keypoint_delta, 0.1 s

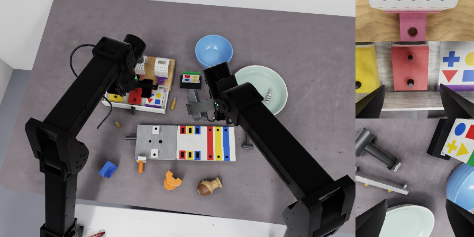R 129 672 302, 4 87 48, -29 -45 84, 68. L -144 708 311, 0 100 0, 99 0 -13, 61. Camera 763, 0 95 31, 100 0 0

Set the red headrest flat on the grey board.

R500500500501502496499498504 L500504501503501500494500502
